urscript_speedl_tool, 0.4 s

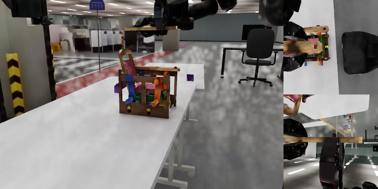R -8 -5 910, -60 10 -79, -6 -99 -8, 11. L 72 -13 870, 6 100 8, -37 9 -92, 30. Camera 318, 0 27 96, 100 0 0

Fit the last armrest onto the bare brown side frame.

speedl(in_tool([0.001, -0.002, 0.000, 0.00, 0.00, 0.00]), a=5) # right
rq_move(187) # right
speedl(in_tool([0.000, 0.000, 0.003, 0.00, 0.00, 0.00]), a=5) # left
rq_move(255) # left
